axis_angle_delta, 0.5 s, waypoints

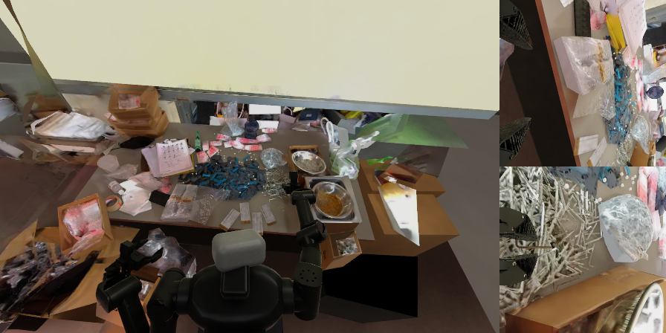R 747 -316 29, 73 7 -68, 10 -99 0, 18. L 275 438 164, 76 -32 -57, -40 -92 0, 92. Camera -102 -27 1261, 64 -2 -77, 0 -100 2

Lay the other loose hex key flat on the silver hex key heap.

right position: 0.2 0.2 0.6; rotation: 0.22 -0.56 -0.80 0.2; gripper: 2.4
